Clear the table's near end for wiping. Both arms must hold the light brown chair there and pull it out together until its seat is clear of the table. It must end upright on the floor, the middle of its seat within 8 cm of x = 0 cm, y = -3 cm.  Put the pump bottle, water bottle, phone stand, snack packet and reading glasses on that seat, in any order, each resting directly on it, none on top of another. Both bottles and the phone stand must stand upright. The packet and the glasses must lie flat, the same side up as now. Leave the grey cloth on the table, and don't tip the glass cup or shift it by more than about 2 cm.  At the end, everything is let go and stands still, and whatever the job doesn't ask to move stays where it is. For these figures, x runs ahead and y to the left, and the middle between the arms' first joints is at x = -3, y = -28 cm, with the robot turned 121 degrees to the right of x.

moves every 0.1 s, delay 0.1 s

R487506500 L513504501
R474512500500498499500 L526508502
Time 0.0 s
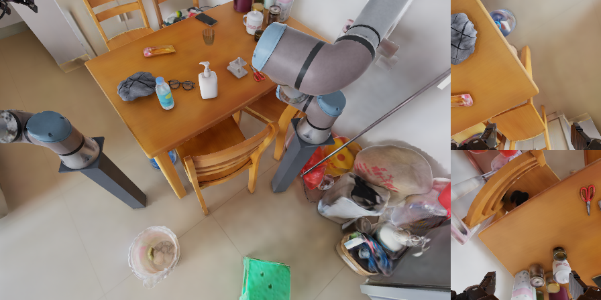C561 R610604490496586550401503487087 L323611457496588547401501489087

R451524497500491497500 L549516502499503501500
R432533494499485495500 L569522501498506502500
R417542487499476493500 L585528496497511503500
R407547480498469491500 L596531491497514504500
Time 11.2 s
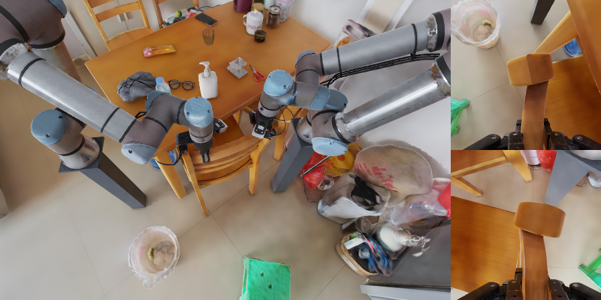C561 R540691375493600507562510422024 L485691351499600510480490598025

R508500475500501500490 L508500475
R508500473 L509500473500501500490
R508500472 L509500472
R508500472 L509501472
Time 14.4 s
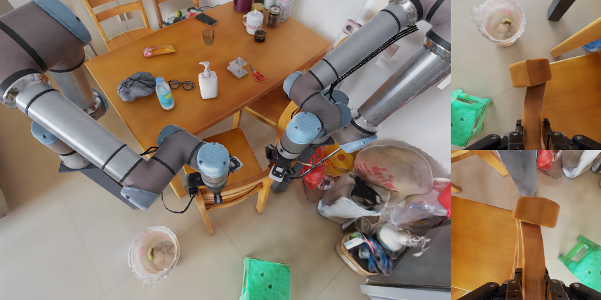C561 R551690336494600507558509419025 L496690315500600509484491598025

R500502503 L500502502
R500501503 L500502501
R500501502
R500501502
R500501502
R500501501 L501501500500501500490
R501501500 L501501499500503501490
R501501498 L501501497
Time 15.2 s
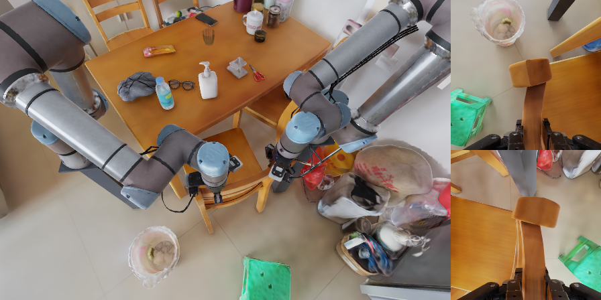C561 R551690336494600507558509419025 L496690315500600509484491598025

R502501496 L502501495
R503501492 L503501492
R503501490 L503501489
R504500486 L503501485
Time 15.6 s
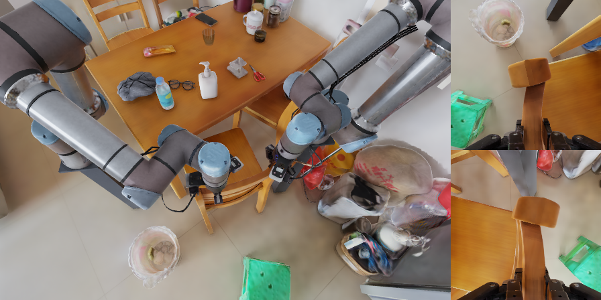C561 R552691336494600508557509419025 L497690314499600509486491599024

R504500483 L504501483
R505500480500501501490 L505501480
R505500478 L505501477
R506500476 L506500475501501500490
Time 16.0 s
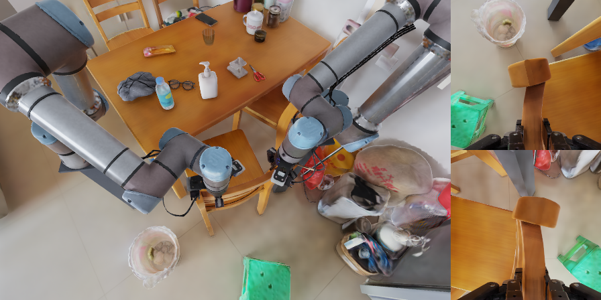C561 R553691332494600508557509418025 L498690311499600509486491599024

R506500474 L506500474
R506500473 L506501473
R506500473 L506501472
R506500473 L507501472
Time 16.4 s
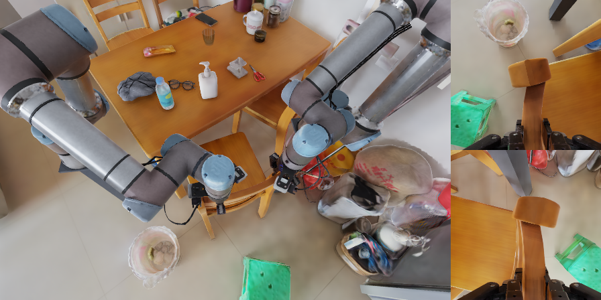C561 R555691326494600508557510418025 L499690305499600510487490599024

R507500472 L507501472500501499490
R507500472 L507501471
R506500472 L506501471
R506500472500501500490 L506501471500502500490
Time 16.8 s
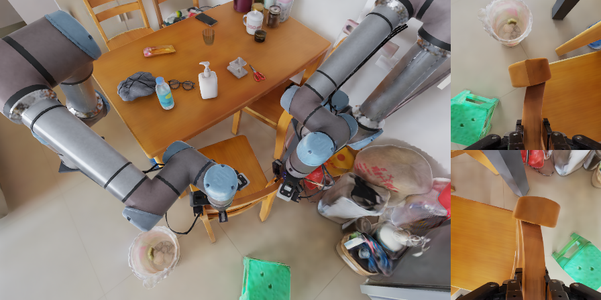C561 R556691319494600508557510418025 L501690299499600510487490599024

R506500472 L506501471
R506500472 L506501471
R500500500 L500500500500500500490
R500500500500500500490 L500500500
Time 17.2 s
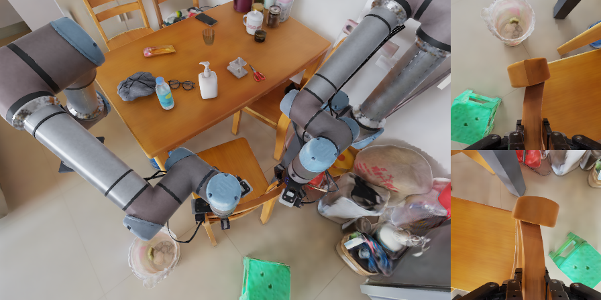C561 R557691316495600508556509418025 L502690294499600510488490599024

R500500504 L498500510
R500500505 L497500515
R501501503 L498501513
R501501502 L499501511
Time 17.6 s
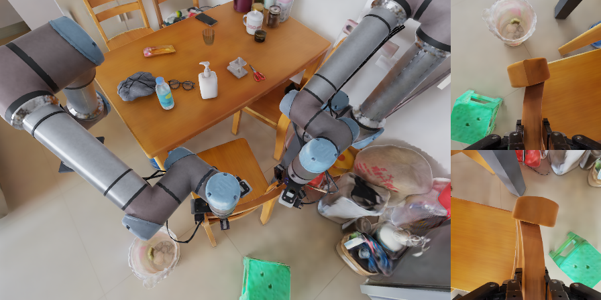C561 R557691316495600507556509418025 L502689296500600509488491599024

L500502508
L500502506
L500502505
L500502504
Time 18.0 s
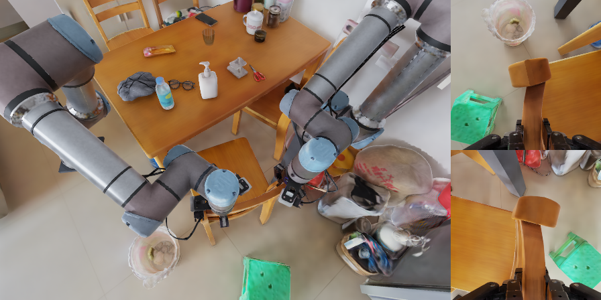C561 R557691317495600507556509418025 L502689297500600509488491599024

L501502504
L501502504
R502502496500501501490 L502504501502501500490
R503504493 L503505498
R504506491501502501490 L504507495503502501490
R505507488 L505509491503501501490
R500500500500500500490 L500500500500500500490
L500500500
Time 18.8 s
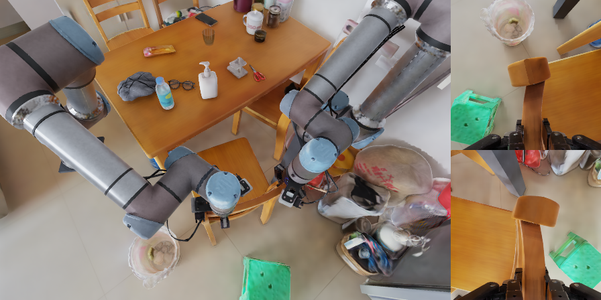C561 R558691316495600508555509417025 L502690296499599510488490599024

R499499502
R498496506 L498497505
R497494510 L498498505
R497495509 L498498504
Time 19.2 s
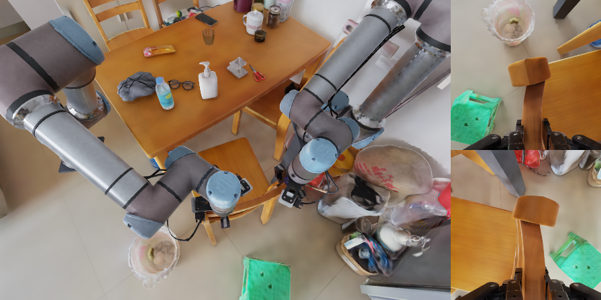C561 R557690317495600508555509417025 L502689297499600510488490599024

R497496507 L499499502
R498497505
R498498503
R498498502 L499501498
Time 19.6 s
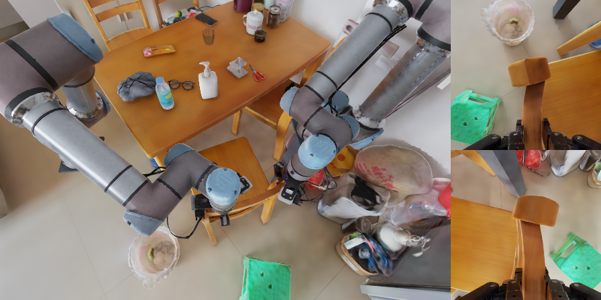C561 R557690318495600507556509418025 L502689298499600510487490599024

R498499502 L499501498
R498499501 L499501498
R498499501500500501535 L499501498501501500536
R499499501500500501535 L499501498501501500536
R499499501500500501535 L499501498501501500536
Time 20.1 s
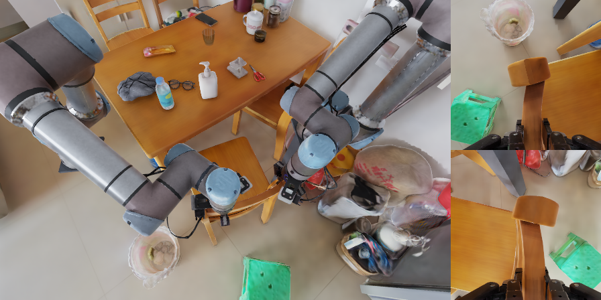C561 R557689318495600507556508417025 L502689298499600510488490599024

R499499501500500501535 L499501498500501500536
R499499501500500501533 L499501499500500500526
R500500500500500500517 L500500500500500500511
hold
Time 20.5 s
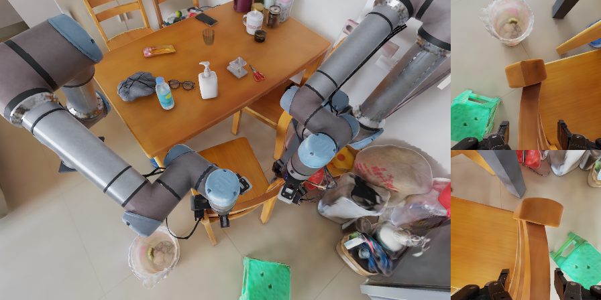C561 R557689318495600507556508417060 L502689297500599510488490599060

hold
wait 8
R502503500501500500492 L501504500500500500492
R503507500501500501492 L501508500501500501492
R505510500502500501492 L502511499502500501492
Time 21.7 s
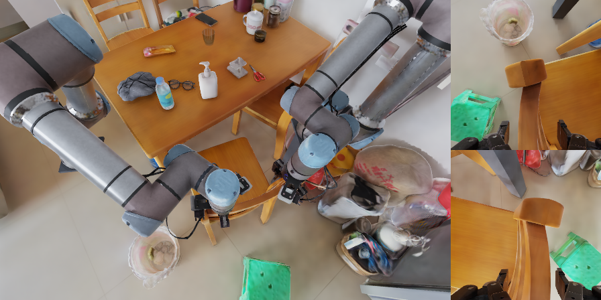C561 R557689318495600507556509417060 L502689298500599510488490599060

R506514500503500502490 L502515499
R507515501503500501500 L502516499502499501500
R508516501503500501500 L502517499
R506512501 L502513499
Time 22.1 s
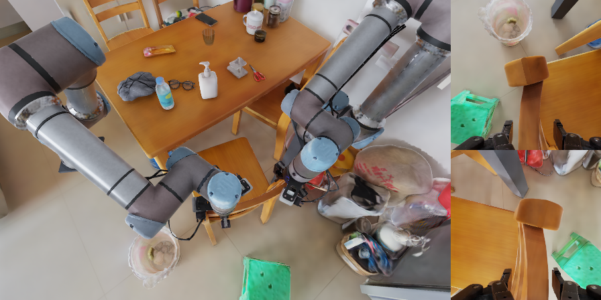C561 R558692318493599509556511418051 L502692298499599512488488599052

R505509501 L501509498
R503506501 L501505499
R502504501 L500503499
R501503501 L500502499
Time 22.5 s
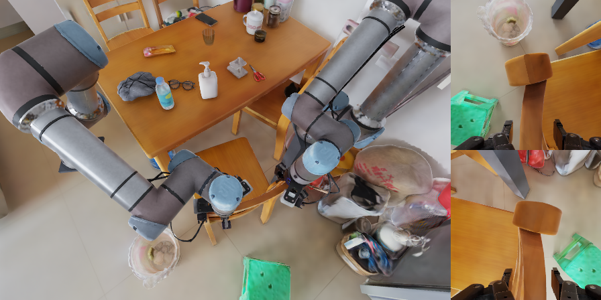C561 R559694318493599510556513418050 L503694298498599512487488598052

R501502501 L500502499
hold
hold
hold
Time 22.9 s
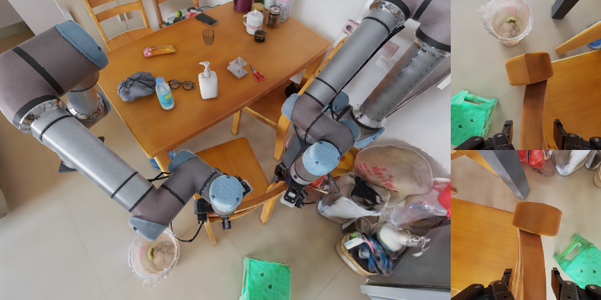C561 R559694319493599511556513418050 L503694297498599512487488598052

hold
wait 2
R500500500500500500460 L500500500501500500460
R500500500500500500460 L500500500501500500460
R500500500500500500460 L500500500501500500460
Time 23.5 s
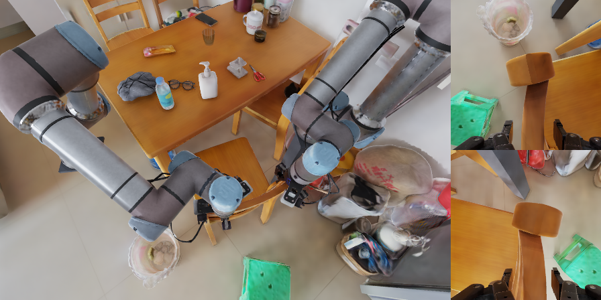C561 R559694319493599511556513418050 L503695297498599512487488598051

hold
R500500500500500500460 L500499500500500500464
R500500499500500500474 L500499499500500500476
R501499499500500500475 L500499500500500500476
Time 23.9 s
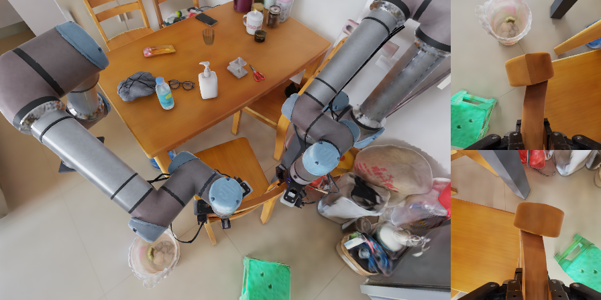C561 R559694319493599511556513418025 L503695297498599513487487598024

R501499499500500500475 L500499500500500500476
R501499499500500500475
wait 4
R499496503499499500490 L498496504499500500490
R497493508498499499490 L497494509
R495489515497499499490 L494490516497500499490
R493486521496500499490 L492486522496500499490
R494488518497500499490 L493488518497500499490
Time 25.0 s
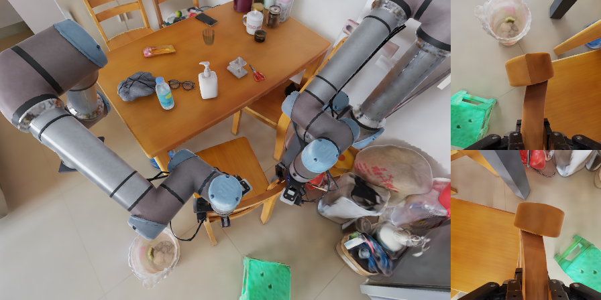C561 R558693321494599510556512418025 L502693300499599512487488598024

R496491513 L495491513
R498494507 L497495508
R499497503 L498497504
R499498501 L499498502
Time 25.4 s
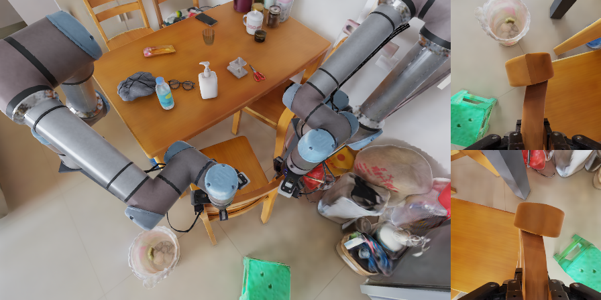C561 R557691324494600508556510418025 L501691303499599511487489599024

L499499501
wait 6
R500499499
R501499498 L500499499
R501499496 L500499497
R502499494 L501499495
R502499490 L502499492
R503500488 L502500489
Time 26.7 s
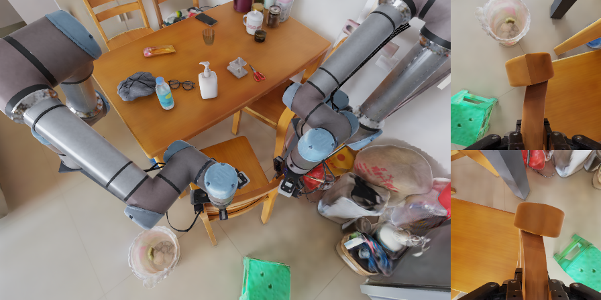C561 R557691324494600508556510418025 L501691302499599510487490599024

R504500485 L503500486
R504500482 L503500484
R505500479 L504500481
R505500477 L504500479499501500490
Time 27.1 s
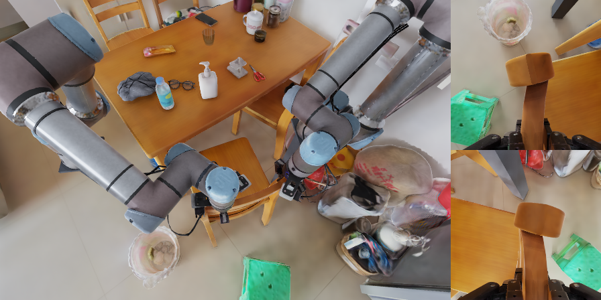C561 R558691321494600508556510418025 L502691299499599511487489599024

R505499475500501501490 L505499477
R506499474 L505499475
R506499473 L506499474
R506499472 L506499473
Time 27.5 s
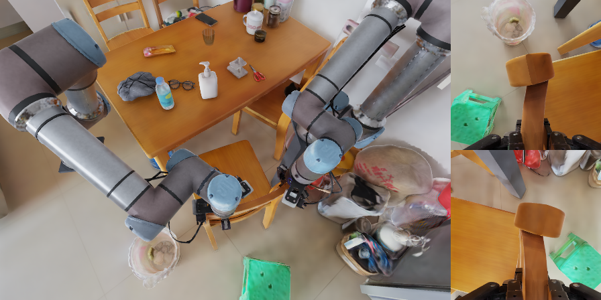C561 R560691315494599508556510417024 L503691294499599510488490599024

R506500472 L506500473
R506500472 L506500473500501500490
R506500472 L506500473
R506500471 L506500473
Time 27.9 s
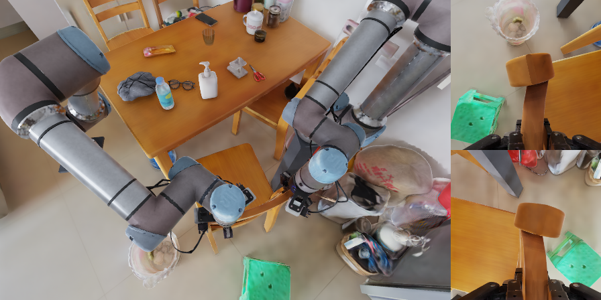C561 R562691309494599508555510417024 L505691288499599510488490599024

R506499471500501500490 L506499473
R506499471 L506499473
R506499471 L507499473
R507499472 L507499473
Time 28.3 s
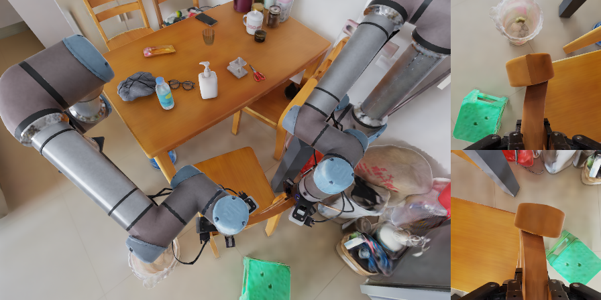C561 R564691302494599508555510417024 L506691282499599510489490599024

R507500472 L507500473
R506500472 L507500473500501500490
R506500472 L507500473
R506499472 L506499473
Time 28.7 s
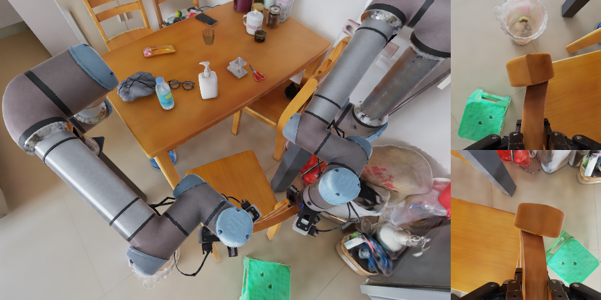C561 R565691296494599508554510417024 L508691276499599510489490599024

R506499472 L507499473
R506499471 L507499473
R506499471499501500490 L507499473
R506499471 L507499473
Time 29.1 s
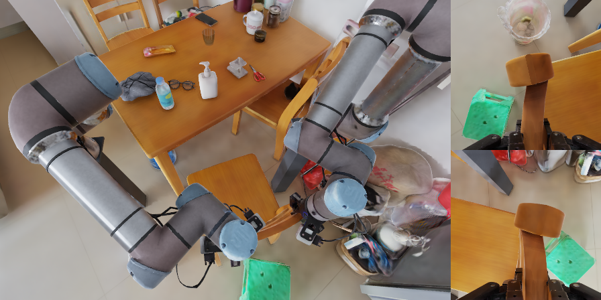C561 R567691290495599509554510417025 L510691269499599511489489599024

R506499471 L507499473
R506499471 L507500473499501500490
R507499471 L507500473
R507499471 L507500473
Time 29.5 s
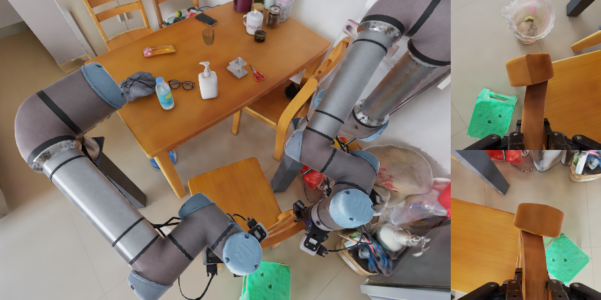C561 R569691283495600508554509416025 L512691263499599510490490599024

R507502473500500501490 L507502474
R506504474501500501490 L507504475501501500490
R505506478 L506506478
R505506481502500501490 L506506481
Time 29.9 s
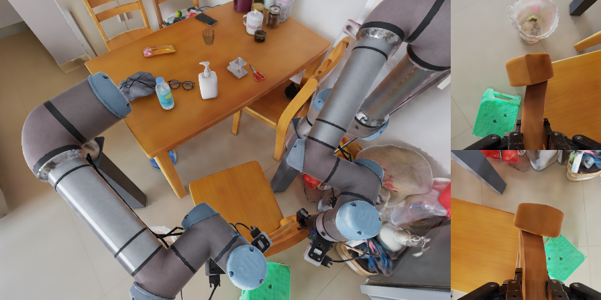C561 R571692277495600508554510416025 L513692257499599510490489599024

R504505485 L505505486
R503504488 L504504489501500500490
R501503492501500501531 L503503492501500500532
R501501494500500501531 L502502495501500500532
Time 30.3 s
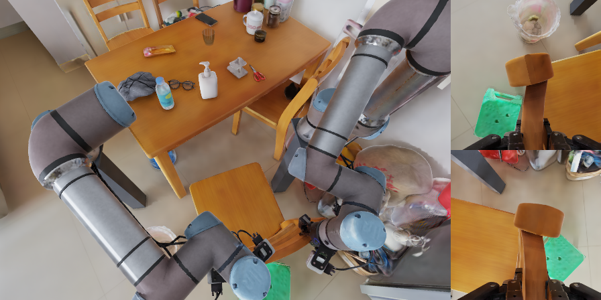C561 R572693274494599510554511416025 L514693254499599512491488599024

R500500496500500501531 L501501497501500500532
R499500497500500501531 L501500498500500500532
R499500498500500501529 L500501500500500500522
R500501499500500500513 L500502501500500500507
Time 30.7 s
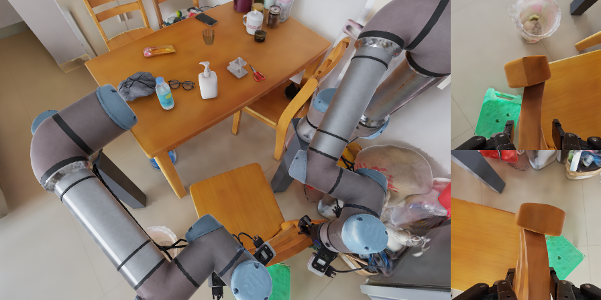C561 R572693273494599510553512416056 L515693253499599512491488599056

hold
hold
hold
hold
hold
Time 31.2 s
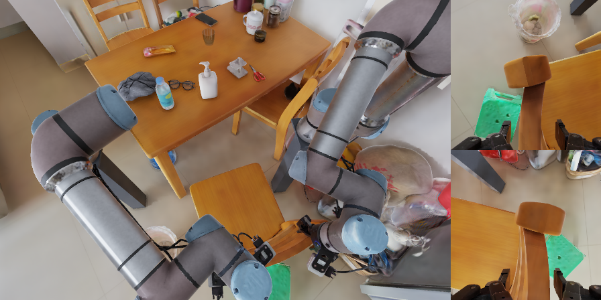C561 R572693273494599510553512416056 L515694253499599512491488599056

hold
L500498500
L501498500
L501498500
R500486499 L501484498
R501472498 L501470496
R501450498500500501506 L499455498500500500510
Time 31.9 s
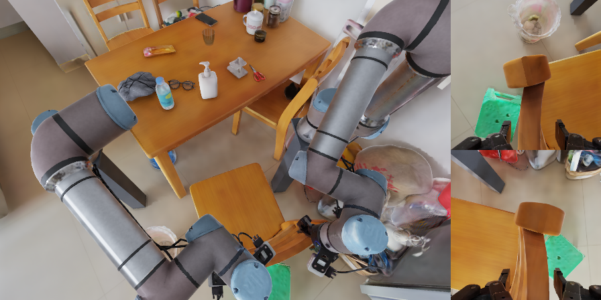C561 R572692273494599510553512416056 L515692253499599512491488599056

R502433499500500501506 L496443501500500500510
R495420514500502501506 L486442521500500500510
R488413529500504500506 L476443540499500500509
R478417550499507500500 L466453563
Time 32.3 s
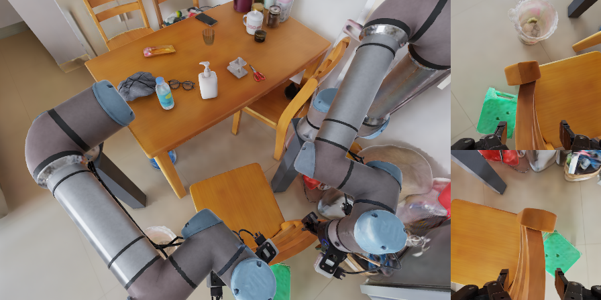C561 R572676274494599510553512416062 L513679255499599512491488599066

R469424568499509500500 L458464582
R463436582498510500500 L453475593498500500500
R459447591498511500500 L450484600
R457459598498512500500 L449491604497500500500
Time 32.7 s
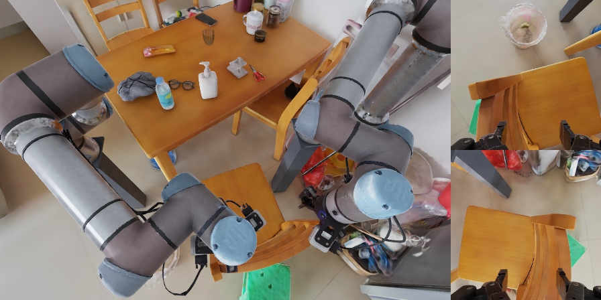C561 R563658290494599509547511412062 L503670275499599511491489599066

R456466601498513500500 L448497606497500500500
R455473604498514499500 L449501607496500500500
R454478605498515499500 L449505607496500500500
R454483606498516499500 L449507607496500500500
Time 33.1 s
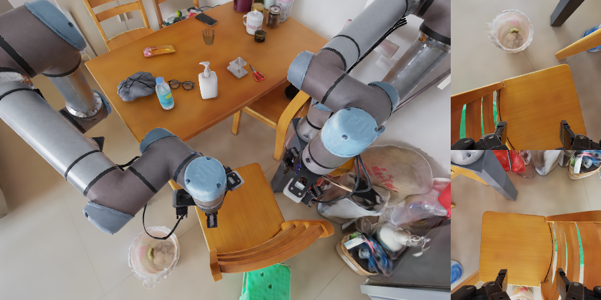C561 R551650313496600508537509407062 L491669300499600508491492599066

R454486606498516500500 L449509606496500500500
R454489606498517500500 L449510606497500500500
R454491607498517500500 L449511606497500500500
R453494607498517499500 L449511606497500500500
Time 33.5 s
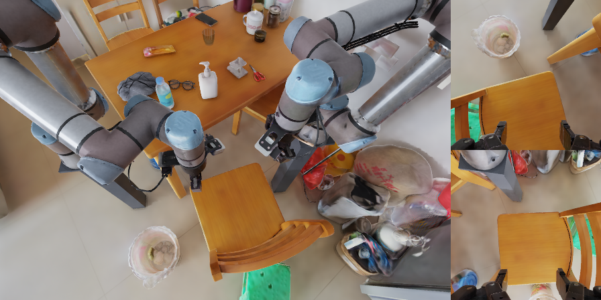C561 R539647338497600507524507403062 L478670325499600505491495599066

R453495607497517499500 L449511606497500500500
R453498607497517499500 L449510606497500500500
R453499607497517500500 L449509606
R454502607498516500500 L449507606497500500500
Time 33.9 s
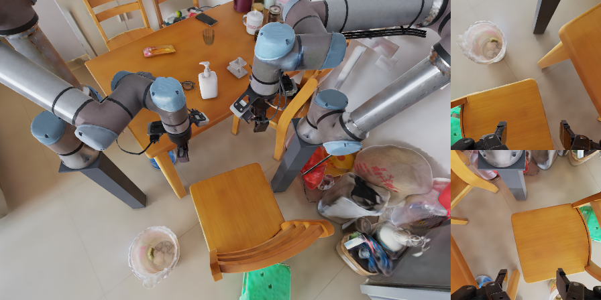C561 R526646363499600505510505401062 L466673351500600502491498600066

R452503608498516500500 L449506606
R452505608498515500500 L450504601
R452507608498515500500 L452503597
R452509608498514500500 L460502580
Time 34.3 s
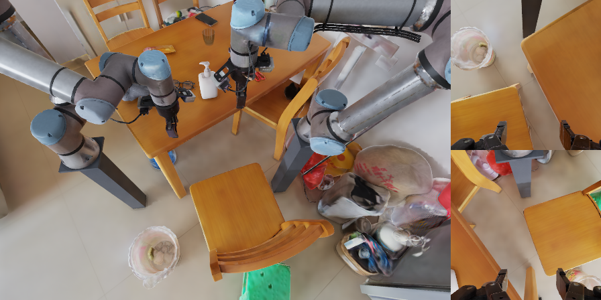C561 R514646388499600503497503400062 L454673376500600501491499600066

R452511608498513500500 L467501565
R452514607498512500500 L477501543
R452517607498511500500 L485501526
R452520607499510500500 L492501514
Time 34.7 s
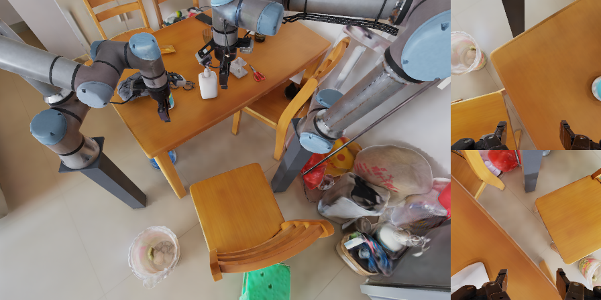C561 R501649414500600501486501401062 L446673390500600500491500600066

R452523606499508500500 L496501506
R454524601499506500500 L498501502
R457526596500503500500
R464523580 L501501498
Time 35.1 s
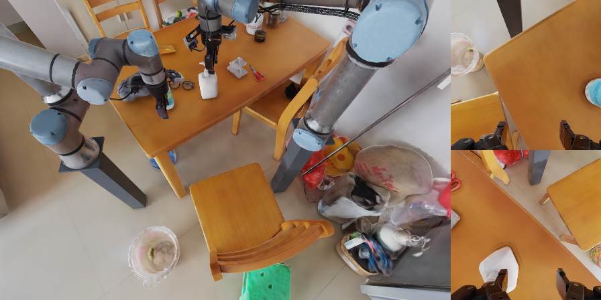C561 R489654438500600500480500402062 L445674393500600500491500600066

R471520565 L501500497
R481514544 L501500497
R489509527 L501500498
R494505515 L501500498
